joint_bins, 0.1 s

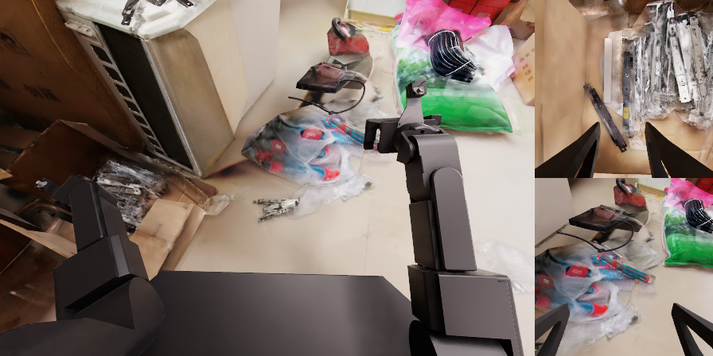R joints -9 10 -1 -100 -2 1 52, 611 -266 384, 84 -8 -53, -1 -99 13, 99. L joints 15 -5 34 68 1 37 -56, 460 492 176, 13 39 -91, 95 -32 0, 44. Torso joints 307. Base. Camera 220 23 794, 51 -1 -86, 2 -100 2

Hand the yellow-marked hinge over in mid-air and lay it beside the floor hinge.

128 128 128 128 128 128 128 252 131 128 130 115 133 125 140 113 128 128 128 128
